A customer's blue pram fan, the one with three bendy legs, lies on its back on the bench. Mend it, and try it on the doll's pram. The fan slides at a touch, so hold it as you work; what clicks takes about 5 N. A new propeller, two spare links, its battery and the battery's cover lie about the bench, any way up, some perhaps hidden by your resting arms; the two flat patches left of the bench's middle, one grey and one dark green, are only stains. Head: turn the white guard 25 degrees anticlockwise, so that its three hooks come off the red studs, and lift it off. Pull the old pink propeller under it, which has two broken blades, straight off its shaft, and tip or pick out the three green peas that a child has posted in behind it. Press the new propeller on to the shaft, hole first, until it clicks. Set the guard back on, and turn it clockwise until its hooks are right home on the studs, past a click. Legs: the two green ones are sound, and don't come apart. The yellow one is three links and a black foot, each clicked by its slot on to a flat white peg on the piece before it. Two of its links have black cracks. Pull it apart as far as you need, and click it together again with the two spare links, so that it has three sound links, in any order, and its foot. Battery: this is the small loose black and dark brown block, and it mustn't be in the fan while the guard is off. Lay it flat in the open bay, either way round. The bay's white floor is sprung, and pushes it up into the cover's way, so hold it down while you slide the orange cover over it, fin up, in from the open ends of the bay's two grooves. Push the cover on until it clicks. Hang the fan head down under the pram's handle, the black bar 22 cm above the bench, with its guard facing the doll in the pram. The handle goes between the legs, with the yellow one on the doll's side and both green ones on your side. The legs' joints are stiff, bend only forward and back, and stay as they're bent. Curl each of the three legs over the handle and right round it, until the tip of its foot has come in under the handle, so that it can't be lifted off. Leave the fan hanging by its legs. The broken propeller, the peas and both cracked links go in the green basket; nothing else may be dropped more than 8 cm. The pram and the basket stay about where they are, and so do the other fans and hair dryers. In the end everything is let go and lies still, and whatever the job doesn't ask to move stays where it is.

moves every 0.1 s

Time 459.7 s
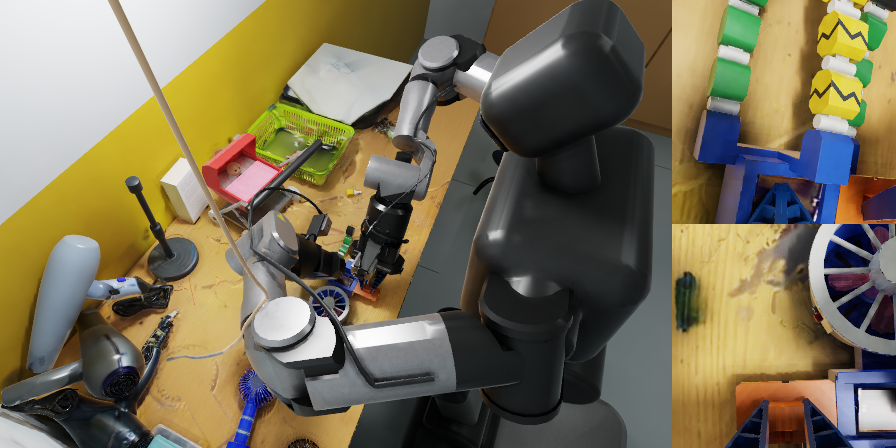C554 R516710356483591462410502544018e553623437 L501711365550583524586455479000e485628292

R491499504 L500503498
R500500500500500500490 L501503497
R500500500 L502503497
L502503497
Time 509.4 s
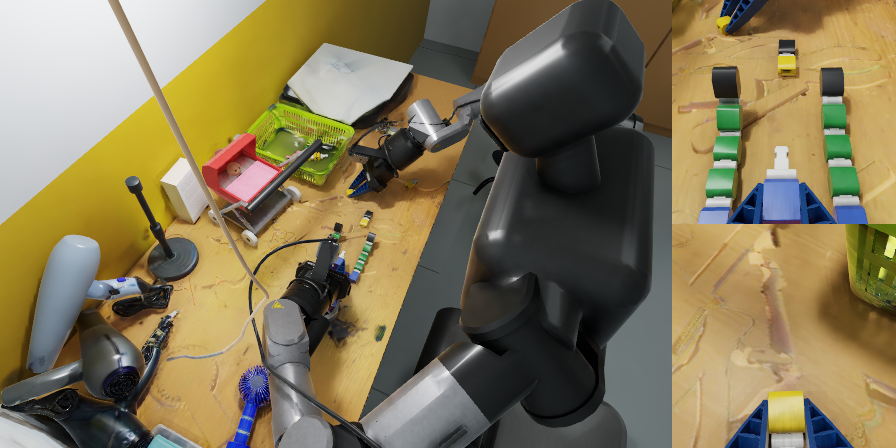C554 R508717434434574490485500599018e614638453 L500706373536544582592499460018e496644262

R500500501500500500483
hold
R500500502
R500500502
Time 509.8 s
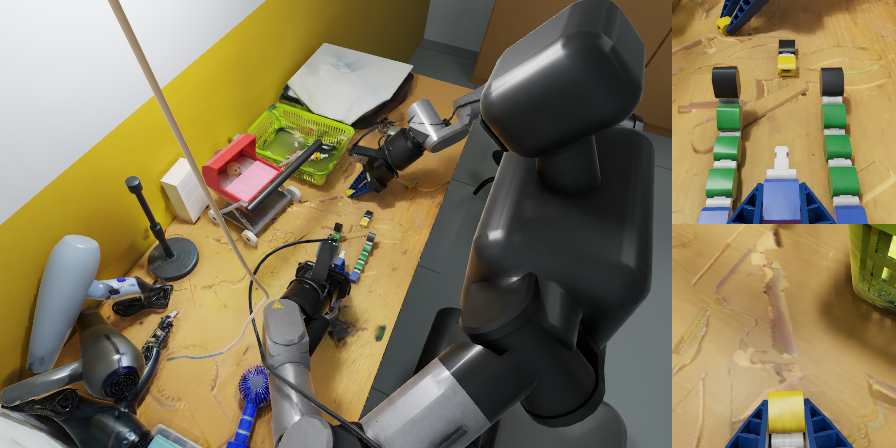C554 R508717434433574489484500599018e614637453 L500706373536544582592499460018e496644262

hold
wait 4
R500479501
R500457501
R497466501
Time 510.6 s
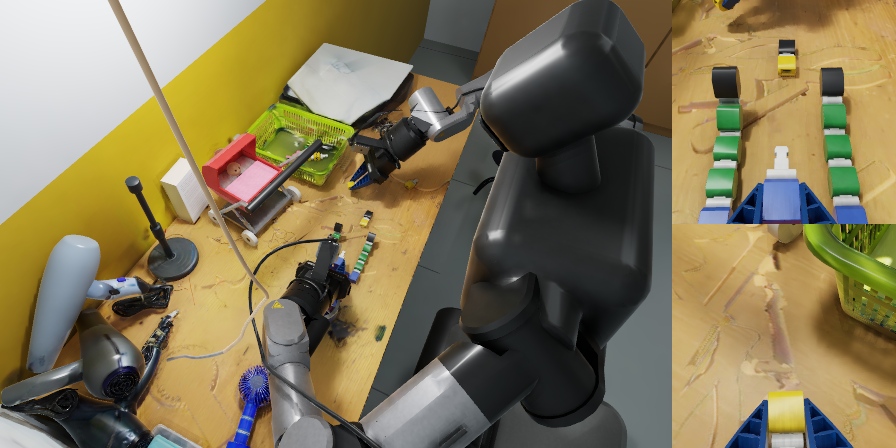C554 R509707434434574490485500599018e614632455 L500706373536544582592499460018e496644262

R498489500
hold
hold
R500500496500499500490e499501500
R499501489500496499490e496503500
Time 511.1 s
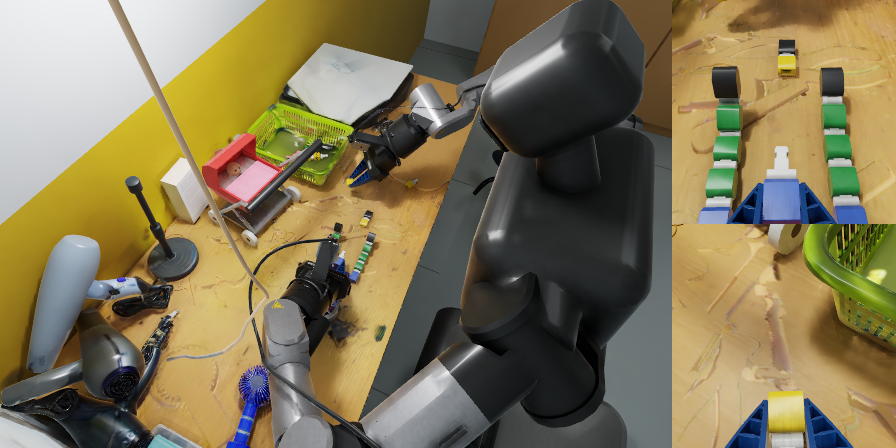C554 R508706433434574489484499599018e614631455 L500706373536544582592499460018e496644262

R498501479500491497490e492507500
R496500470500487497490e488510499
R495498463500483498490e485512499
R498497457499480497490e483513498
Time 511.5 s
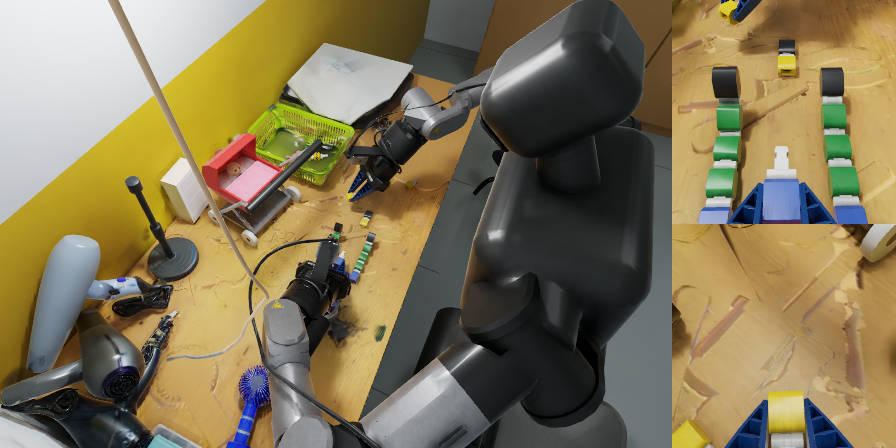C554 R509707419442578475462501592018e609635455 L500706373536544582592499460018e496644262

R500494453499479498490e482513498
R500491453499478499490e481511497
R503489453498477500490e482510497
R504488459497479501490e484508497
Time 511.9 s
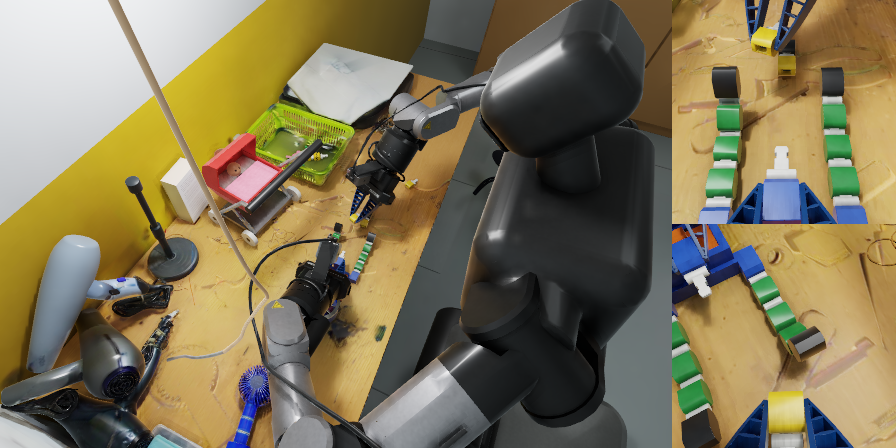C554 R511703400455578456433503574018e602639454 L500706373536544582592499460018e496644262

R504490470498484501490e488506498
R501494483499491501490e493503499
R499497494e497501499
hold
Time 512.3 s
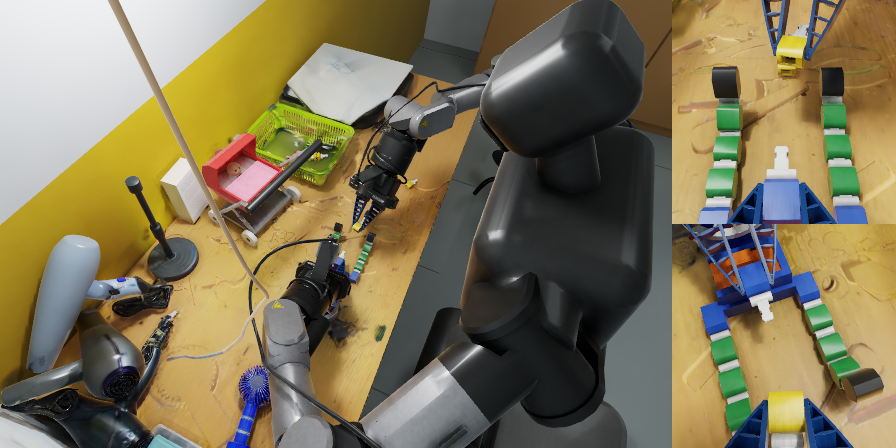C554 R512701393460577450425504566018e599641453 L500706373536544582592499460018e496644262

hold
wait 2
R498502500500499500490e498502499
R494506497500494501490e492507497
R491510492500488502490e484512493
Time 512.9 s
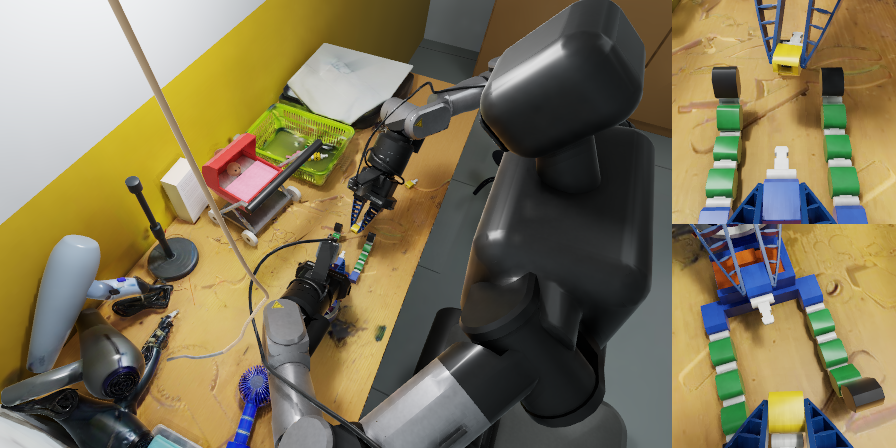C554 R510703392463577448420502560018e597643452 L500706373536544582592499460018e496644262

R489511487499485502490e478515491
R489510484498484502490e476514489
R491508484498486503490e479512490
R494505489499491502490e487507493
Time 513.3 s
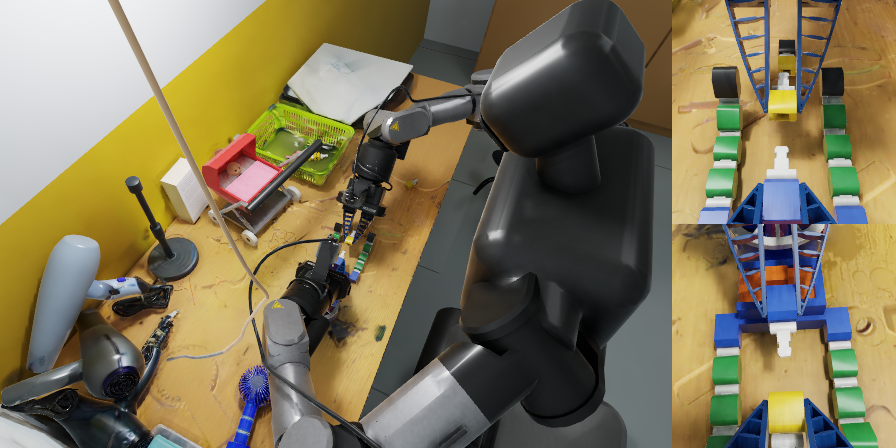C554 R507706386472574439409500541018e589648448 L500706373536544582592499460018e496644262

R498502496500497500490e494503497
hold
hold
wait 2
R499500497
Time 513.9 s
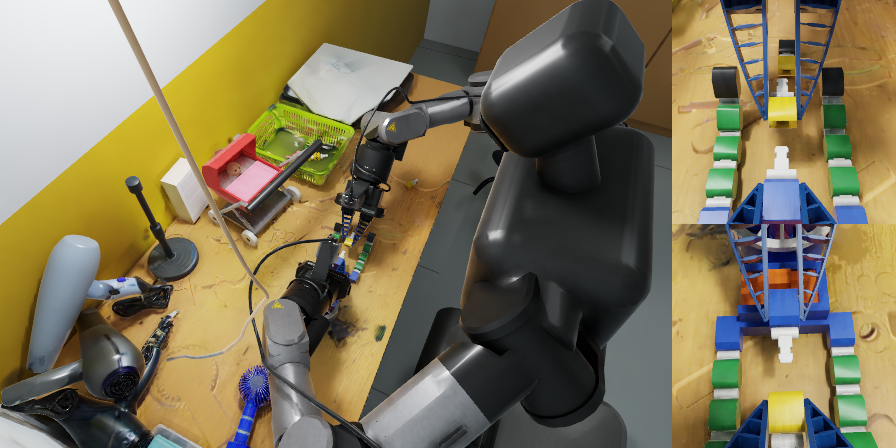C554 R506707385473574439408500540018e587649447 L500706373536544582592499460018e496644262

R497500495
R497499493
R497499494
R497499493
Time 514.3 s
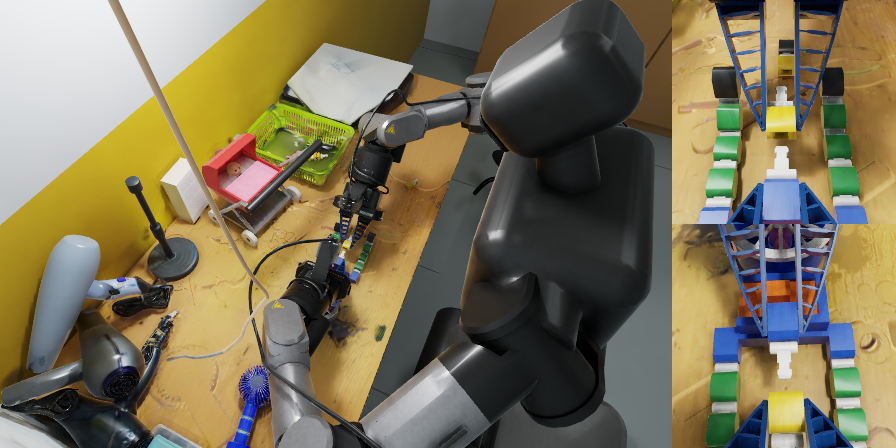C554 R505707383473574439409500540018e586649447 L500706373536544582592499460018e496644262

R497500493
R498500495
R499500495
R498500495
